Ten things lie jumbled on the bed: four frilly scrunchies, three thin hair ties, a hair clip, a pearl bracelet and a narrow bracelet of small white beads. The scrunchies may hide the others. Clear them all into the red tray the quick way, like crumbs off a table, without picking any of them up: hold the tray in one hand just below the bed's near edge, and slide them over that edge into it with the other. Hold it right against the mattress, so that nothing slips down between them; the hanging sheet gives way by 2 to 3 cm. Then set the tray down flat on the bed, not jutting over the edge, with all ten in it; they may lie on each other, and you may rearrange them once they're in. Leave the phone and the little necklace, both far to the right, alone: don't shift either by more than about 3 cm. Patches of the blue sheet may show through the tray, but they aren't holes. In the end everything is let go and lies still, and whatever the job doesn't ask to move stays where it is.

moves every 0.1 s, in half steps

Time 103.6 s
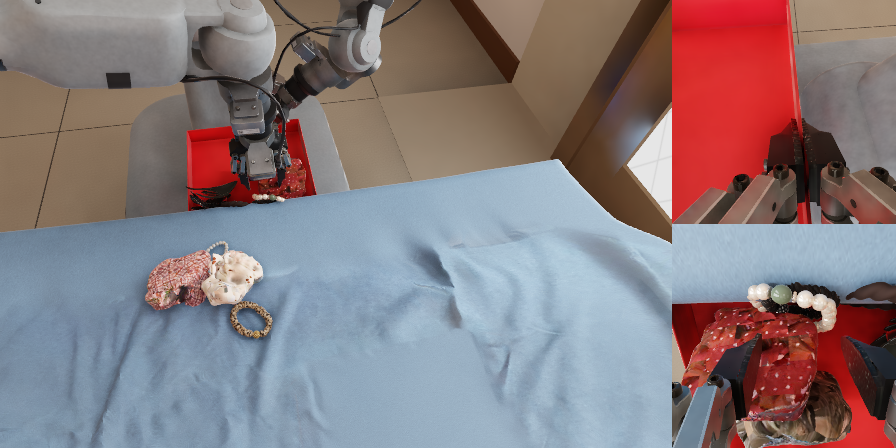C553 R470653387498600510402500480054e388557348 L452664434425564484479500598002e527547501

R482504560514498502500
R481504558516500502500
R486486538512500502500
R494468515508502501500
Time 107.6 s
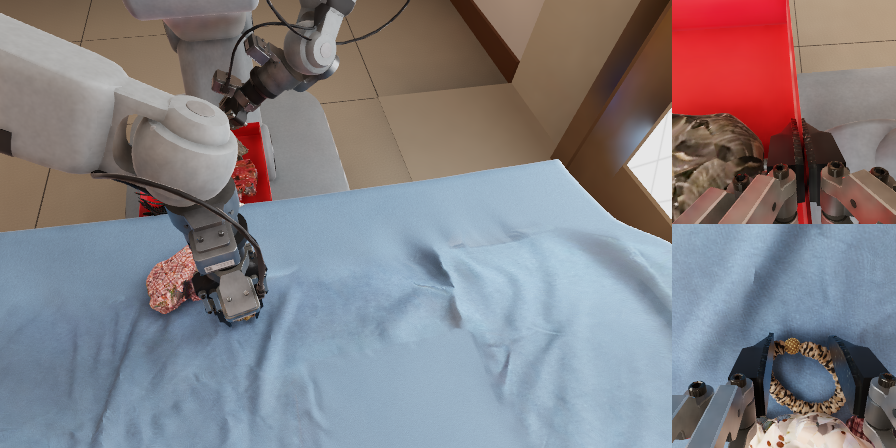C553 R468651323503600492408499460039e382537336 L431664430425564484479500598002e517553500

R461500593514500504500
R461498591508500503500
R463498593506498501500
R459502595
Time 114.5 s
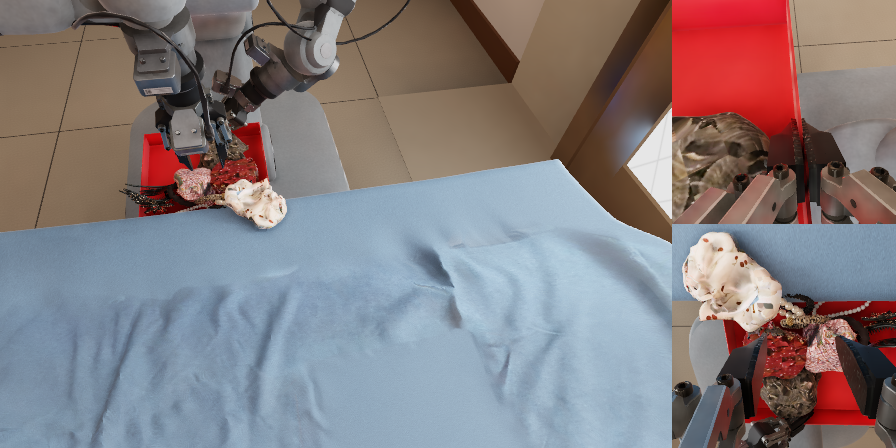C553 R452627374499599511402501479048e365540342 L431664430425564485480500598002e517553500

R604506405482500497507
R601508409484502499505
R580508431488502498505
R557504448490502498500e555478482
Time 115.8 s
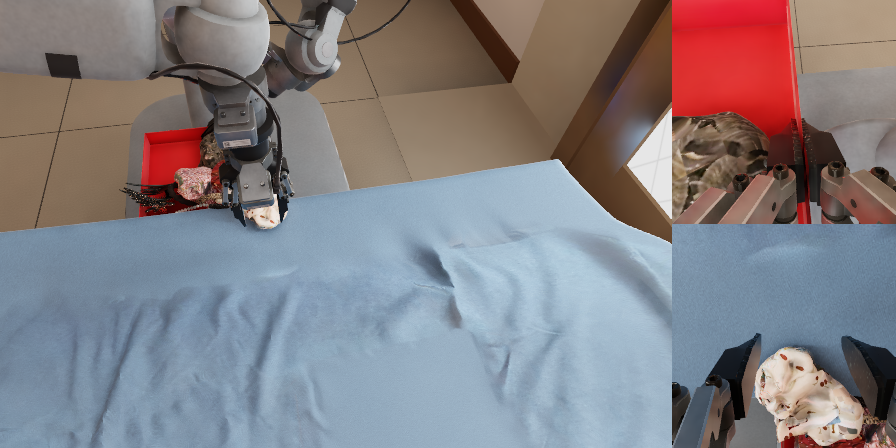C553 R474640355502600498402501480055e387539336 L433663430425564484480501598002e518552501

R485590520 L560504519
R486568526 L571504523
R490536539502500500500 L567506523
R486516552 L556506519
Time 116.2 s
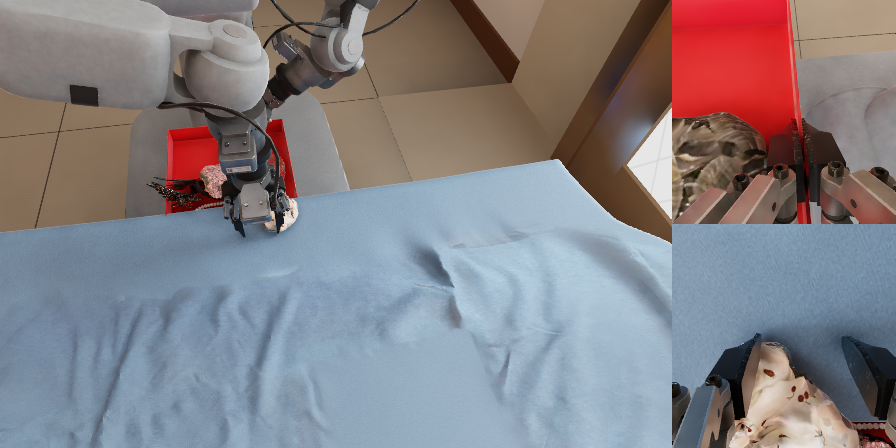C553 R472652361501600498402500480055e388546340 L444663433425564484480501598002e525548501

R486504563504498501500 L532506513
R481502572506498503500 L519508511
R481502572508498501500 L509508505
R483502572510498502500 L510508502
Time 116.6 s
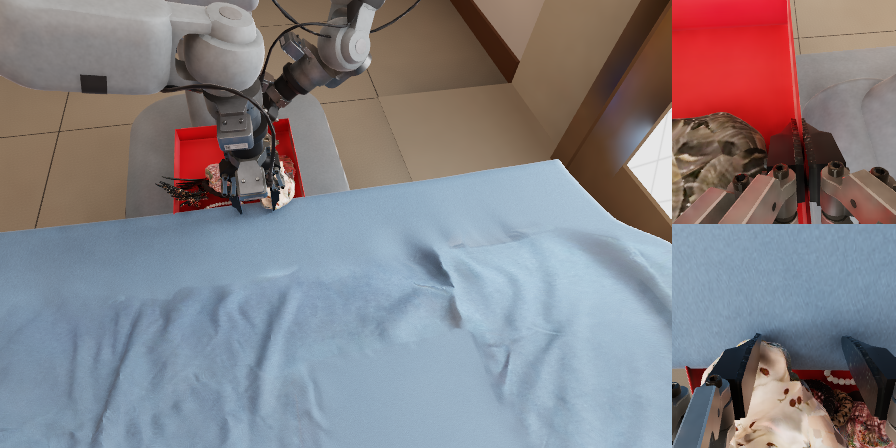C553 R468652374500600502402500480055e387549342 L446663433425564484480501598002e526547501

R479502570512500502500 L506506501
R479502570512500502500 L506504501
R481496560512500502500 L506504501
R483490554512500504500 L506504503
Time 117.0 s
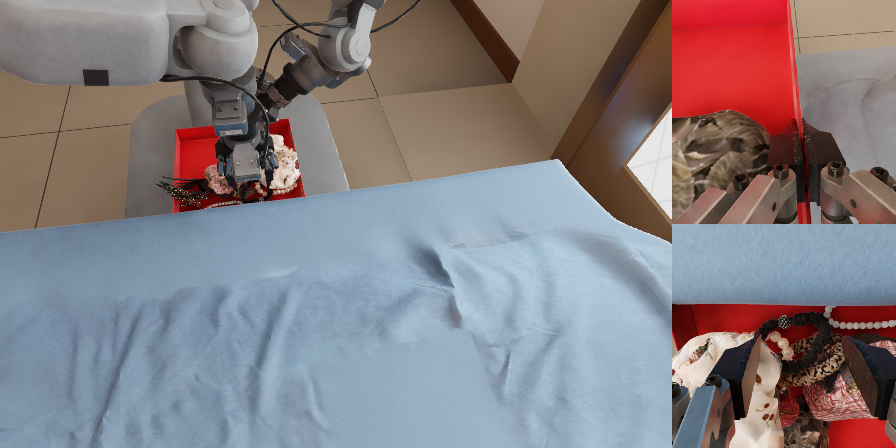C553 R465652387498599510402500480055e386550343 L446663433425564484480500598002e526548501

R491456521506500503500 L506504501
R501426496e500462474 L506504501
R505398466e490442462 L504504501
R499388453 L504504501
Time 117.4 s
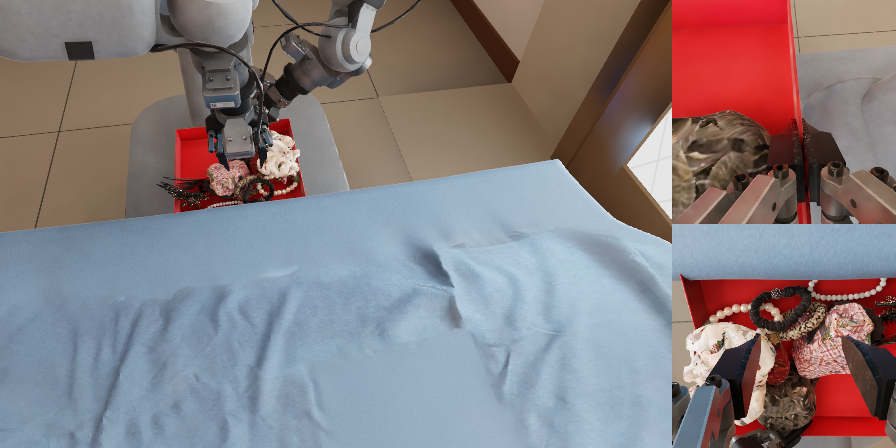C553 R463637385496599512402499480055e383544339 L447663433425564484480500598002e526548501

R477408428497498495500 L504504501
R458432406493498495500
R432460388490502498510
R427476385488500496510e402430503
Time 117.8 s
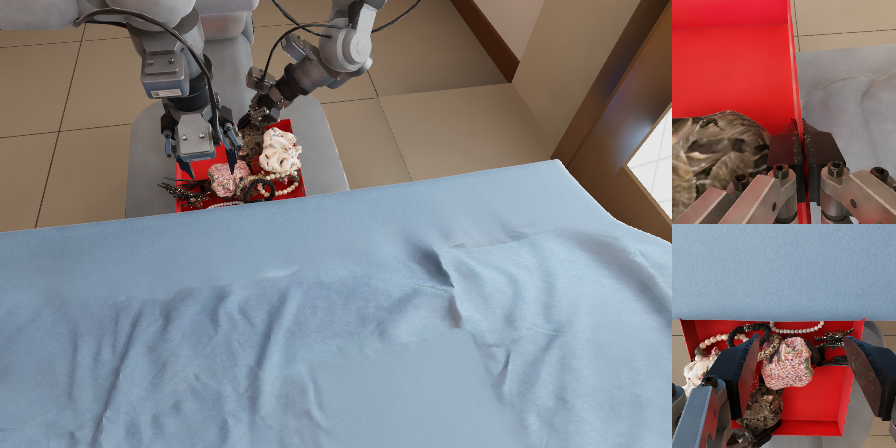C553 R455625369498600508402500479058e371532336 L447664433425564484479500598002e526548501

R421486382488502498514e401434515
R420488380490502498509
R423490383490502498511
R422490378488502498508
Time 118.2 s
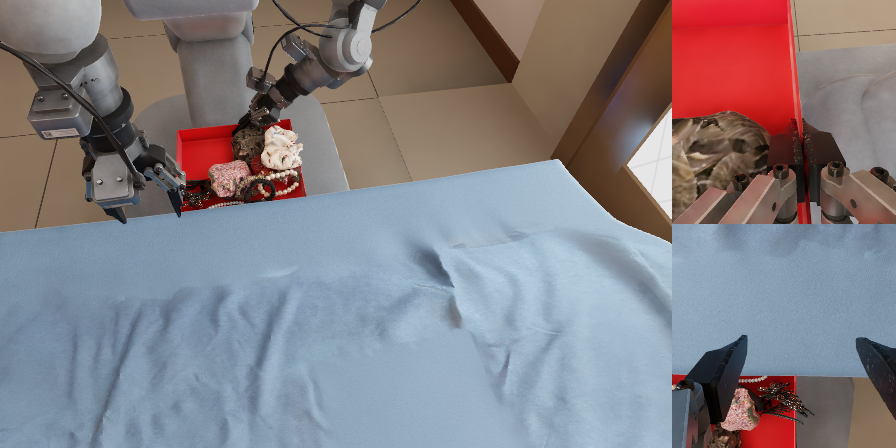C553 R437623342501600501402501479074e350520341 L447664433425564484479500598002e526548501

R441490410492500499507
R456494434494502501500
R483498469
R492500489
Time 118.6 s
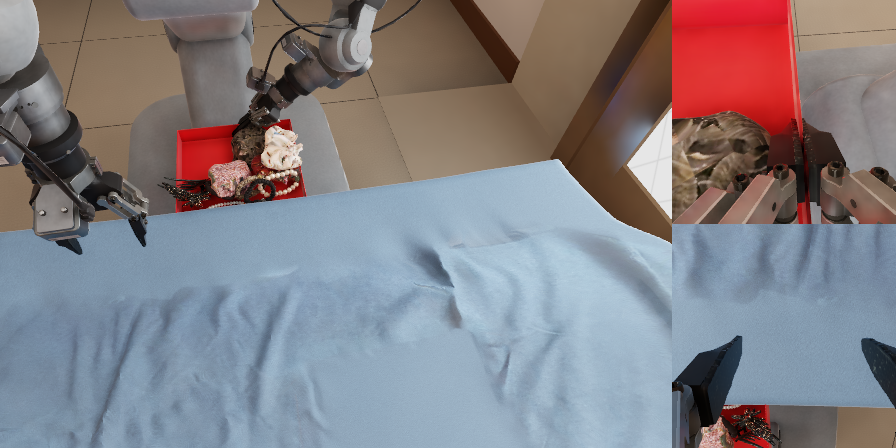C553 R430622331501600497402500480079e343515345 L447664433425564484479500598002e527547501

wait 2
L499500504
L499500508
L509478509
L520456511
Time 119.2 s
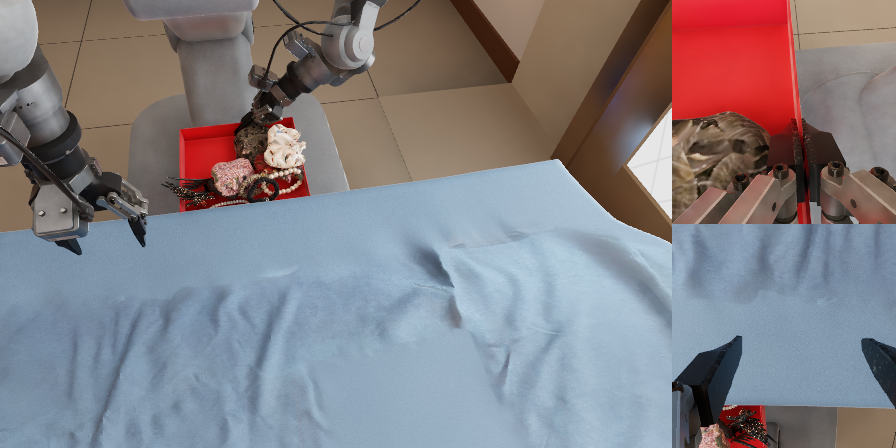C553 R430622331501600497402500479079e343515345 L450662434426565484479500598002e528545502

L528430513
L532414513
L534416505
L533424499
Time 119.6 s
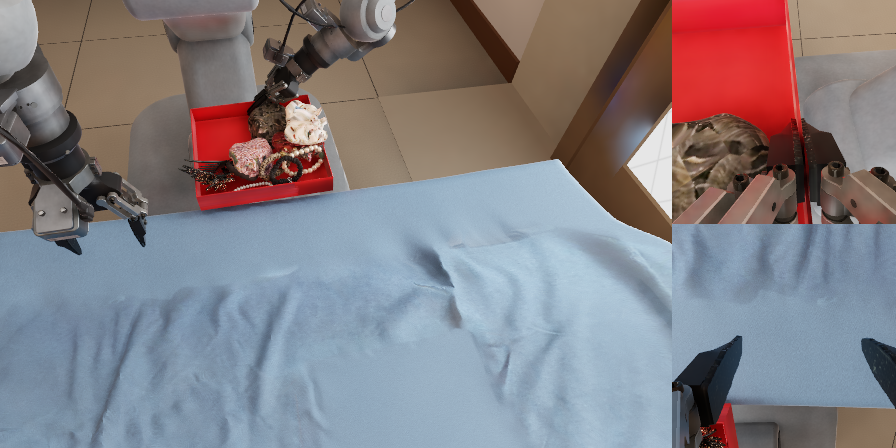C553 R430622331501600497402500479079e343515345 L457649434426565483478500598002e536534504

L536454475
L539478456
L550494429
L553498419
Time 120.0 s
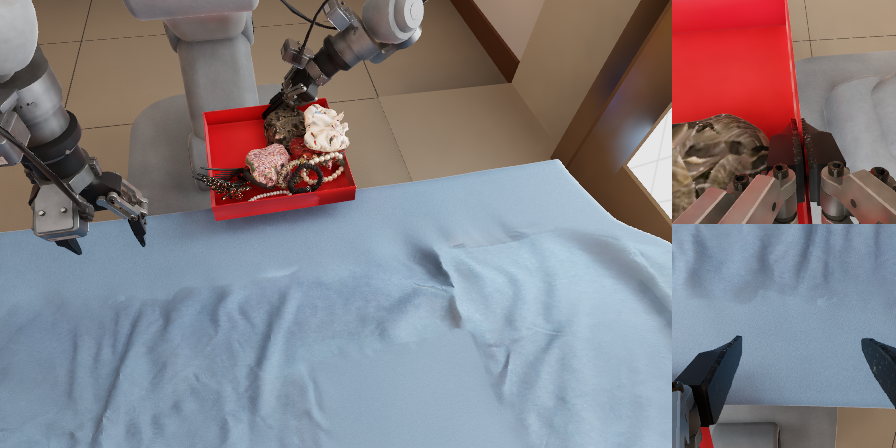C553 R430622331501600497402500479079e343515345 L468643422425564483478500598002e544535499

L557502418e539538447
L557504418e537538445
L557506420
L555506420
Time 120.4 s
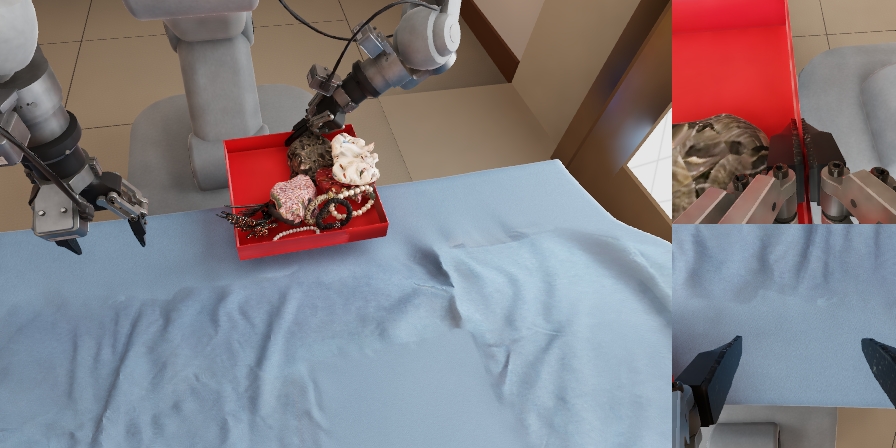C553 R430622331501600497402500479079e343515345 L479643405425564483478500598002e550542490

L557506420
L557504420
L557506422
L555506422
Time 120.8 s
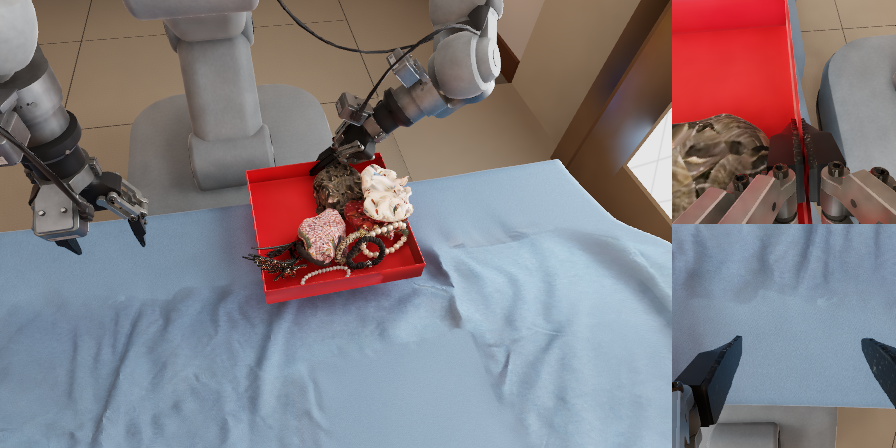C553 R430622331501600497402500479079e343515345 L492643385425564483479501598002e553551477

L544510438
L532512452
L514522474
L505530481
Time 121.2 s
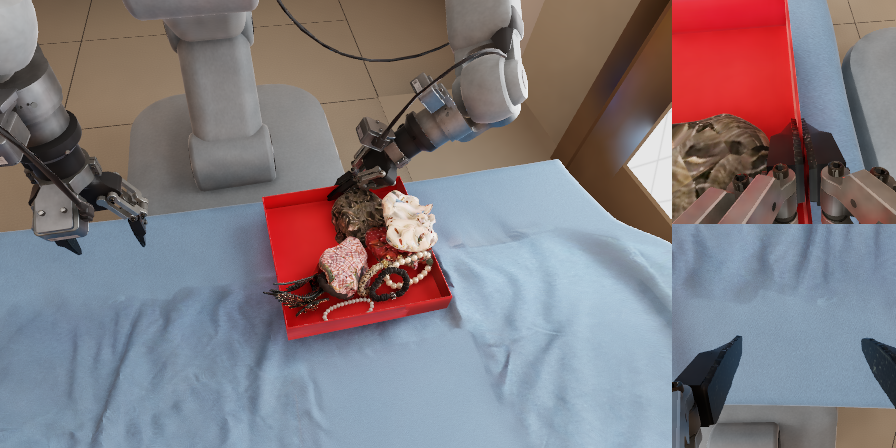C553 R430622331501600497402500479079e343515345 L499645374425564483478501598002e554556468

L498532498
L497530508
L494520513
L494510513e505498495
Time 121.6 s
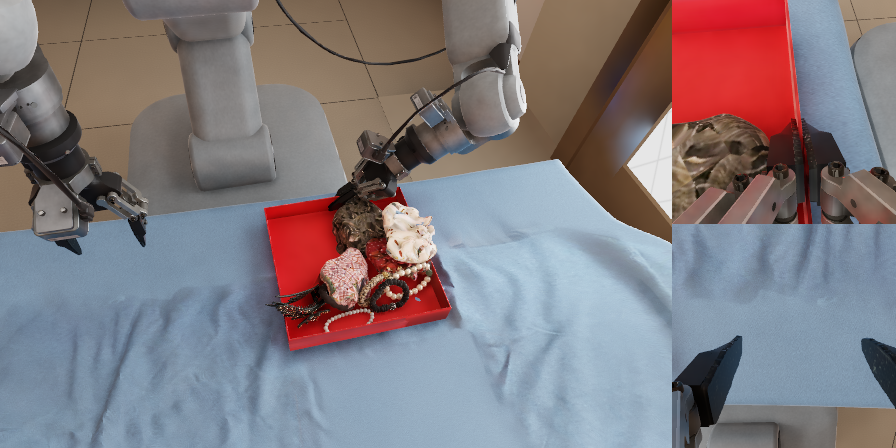C553 R430622331501600497402500479079e343515345 L499649372425564483478501598002e553559465

L494506513e507496497
L494504513
L494504513
L494504513
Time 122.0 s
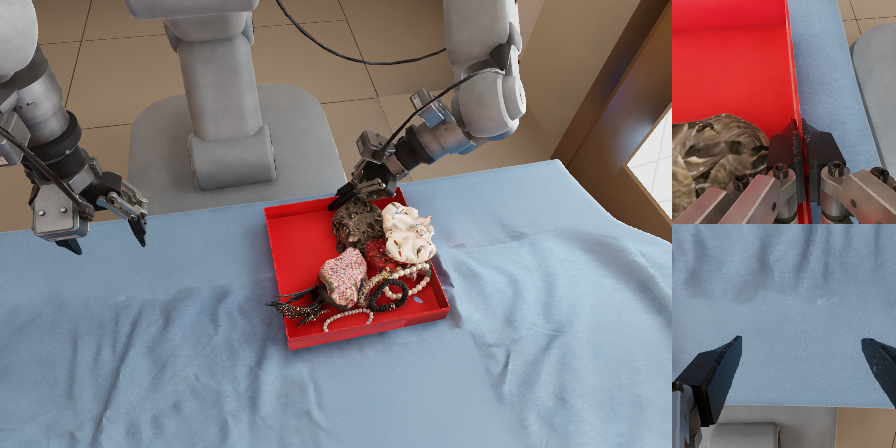C553 R430622331501600497402500479079e343515345 L499649373425564483479501598002e553558465

L495504509
L497502508
L499502506
L499502504
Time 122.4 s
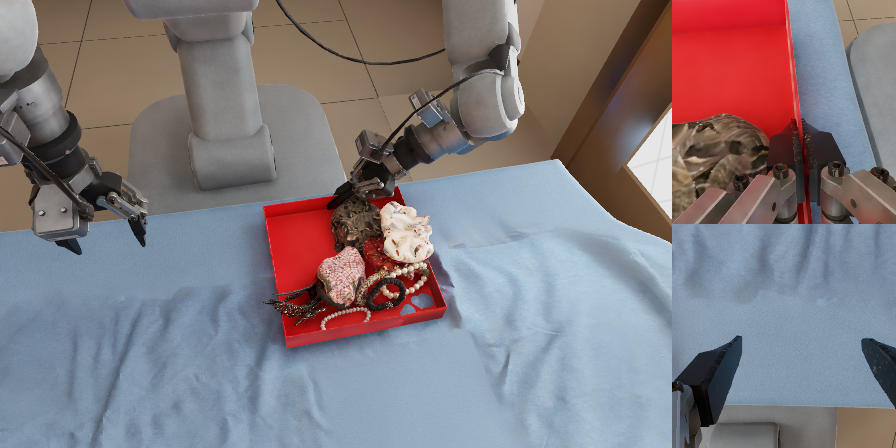C553 R430622331501600497402500479079e343515345 L499650374425564484479500598002e553558465

hold
hold
hold
L500500500500500500527
L500500500500500500527
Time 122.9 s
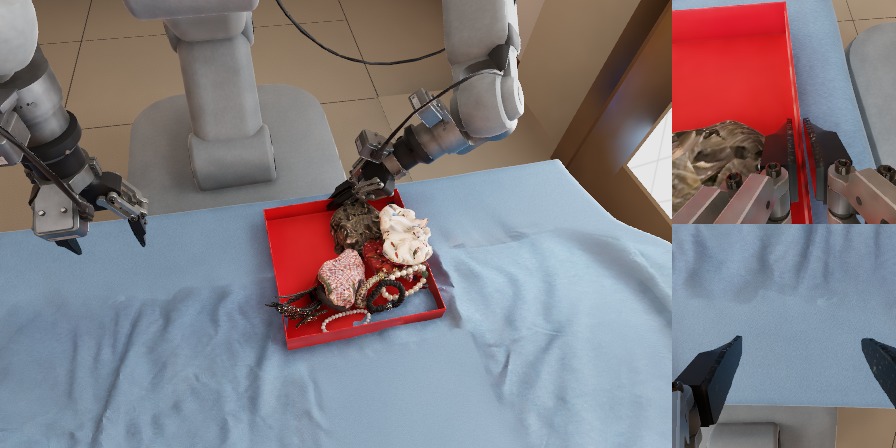C553 R430622331501600497402500479079e343515345 L499650374425564484479500598015e553558465

L500500500500500500521
L500500500500500500506
hold
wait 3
L510476504
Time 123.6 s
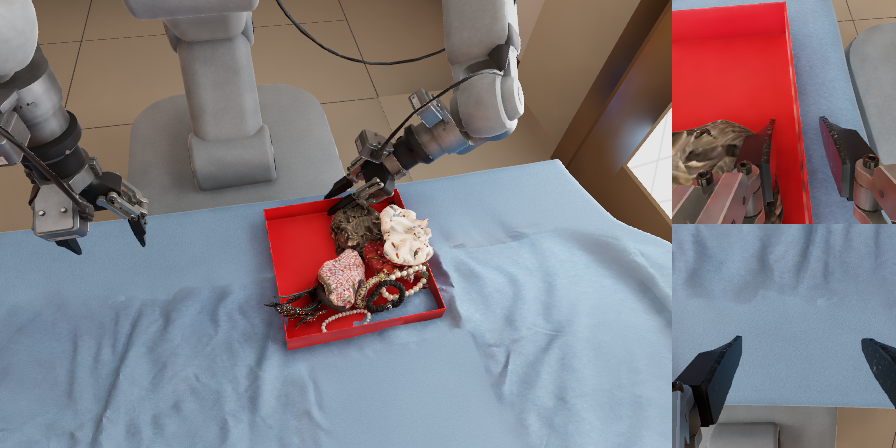C553 R430622331501600497402500479079e343515345 L499649374425564484479500598028e554557466

L521452505
L539432512500502498511
L546420519500502498511
L564412532500500498540
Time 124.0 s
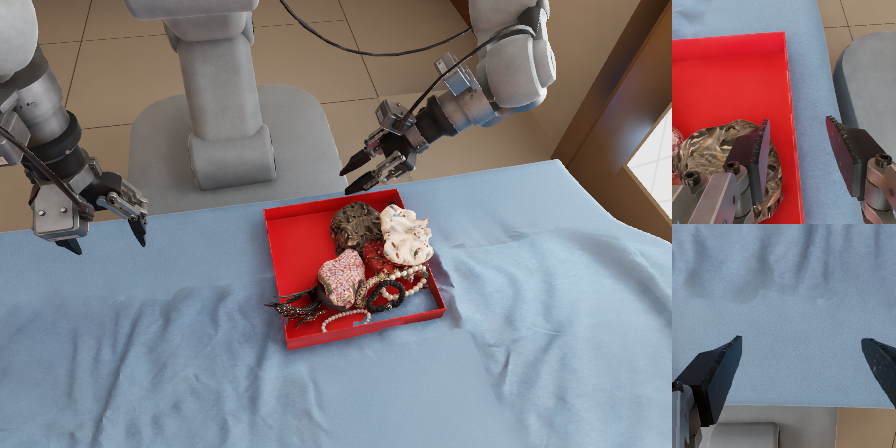C553 R430622331501600497402500479079e343515345 L507634377425564484479500598042e561547469

L574408542500500500539
L563430538500502498540e550398518
L546452527500502498526e540416506
L521478520500502498514
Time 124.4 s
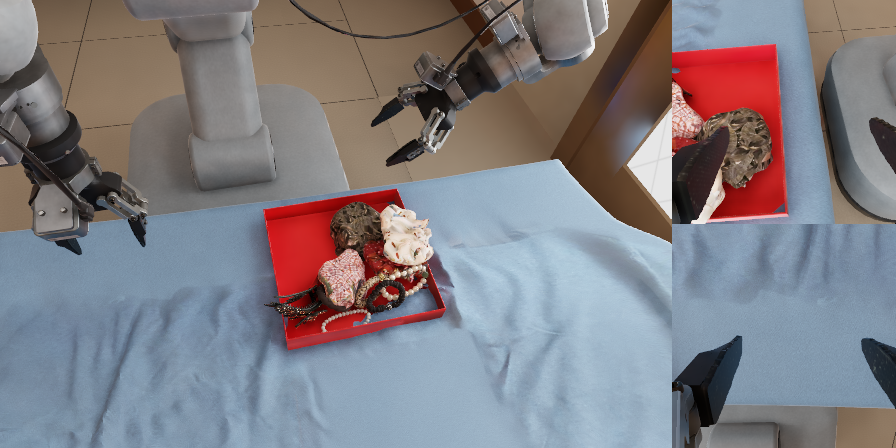C553 R430622331501600497402500479079e343515345 L518621382425564484479500598088e569530473

L507496509500500498505
L497502504
hold
hold
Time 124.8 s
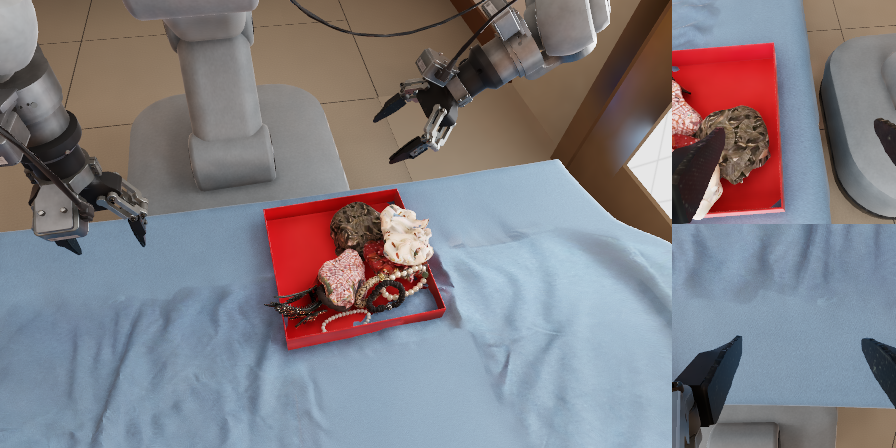C553 R430622331501600497402500479079e343515345 L518621383425564484479500598090e569529474

hold
hold
hold
hold
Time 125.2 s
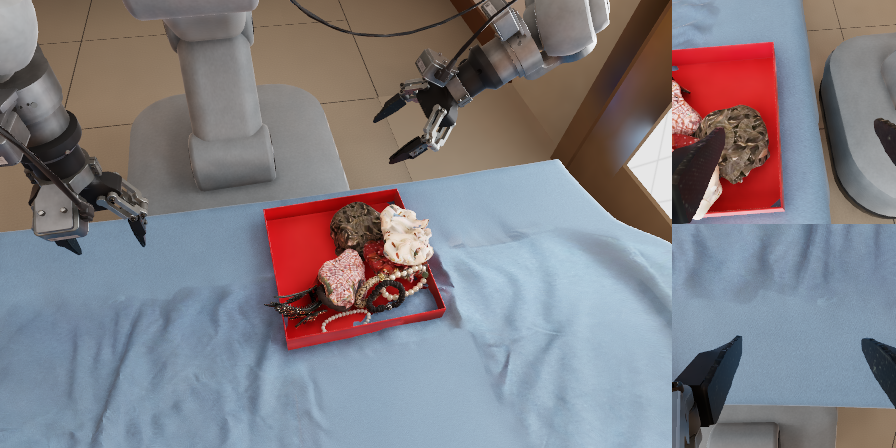C553 R430622331501600497402500479079e343515345 L518621383425565484479500598090e569529474

hold
hold
hold
hold
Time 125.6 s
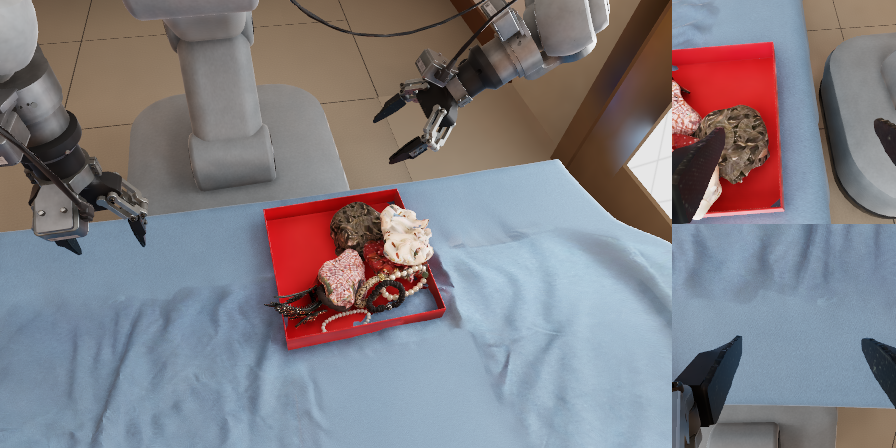C553 R430622331501600497402500479079e343515345 L518621383425565484479500598090e569529474

hold
hold
hold
hold
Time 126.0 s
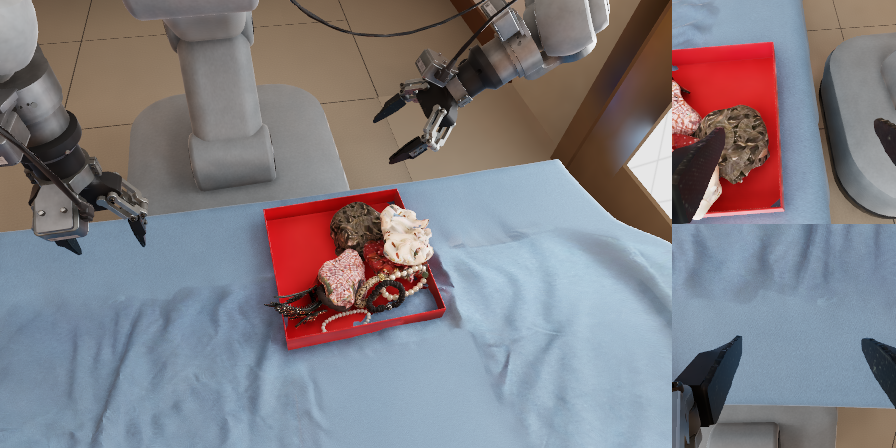C553 R430622331501600497402500479079e343515345 L518621383425565484479500598090e569529474

done
